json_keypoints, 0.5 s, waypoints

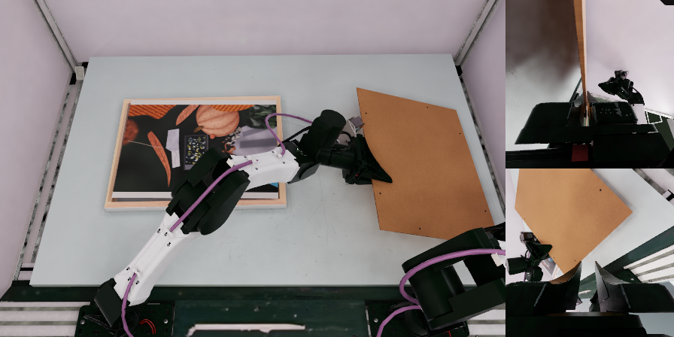R 136 -434 140, 62 6 -78, -68 -46 -57, 26. L 296 -270 96, -5 -96 -29, 5 -29 95, 3. Camera -163 20 942, 50 2 -87, 0 -100 -2
{"right": {"points": [61.6, -440.6, 233.9, 151.5, -423.3, 152.9, 120.1, -444.7, 126.7]}, "left": {"points": [302.5, -154.9, 130.9, 296.9, -272.9, 106.9, 295.7, -266.3, 85.4]}}

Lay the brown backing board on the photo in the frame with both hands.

{"right": {"points": [50.1, -426.5, 219.5, 162.0, -428.1, 168.1, 128.2, -432.4, 124.5]}, "left": {"points": [310.3, -162.9, 156.7, 316.3, -281.0, 133.9, 315.5, -275.6, 114.7]}}
